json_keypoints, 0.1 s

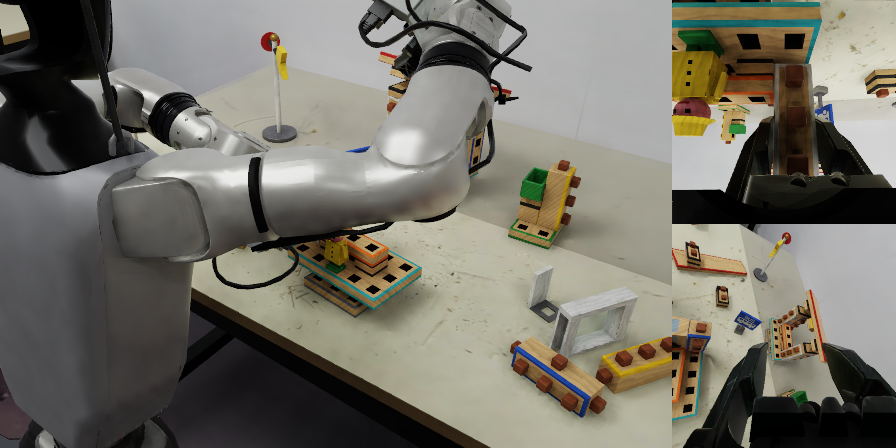R 381 -124 311, 59 65 -48, 76 -24 61, 49. L 301 -34 103, 71 -12 -69, 16 99 -1, 31. Camera -253 -467 541, 67 49 -55, 59 -81 0
{"right": {"points": [310.5, -202.3, 368.4, 354.8, -116.0, 289.8, 407.1, -132.3, 331.6]}, "left": {"points": [215.8, -19.8, 186.2, 305.2, -8.6, 103.0, 297.2, -59.3, 103.3]}}

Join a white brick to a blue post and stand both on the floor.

{"right": {"points": [310.6, -202.4, 368.4, 354.5, -115.9, 289.6, 407.5, -132.4, 331.8]}, "left": {"points": [215.2, -20.4, 179.4, 300.9, -23.3, 94.9, 297.9, -43.1, 94.9]}}
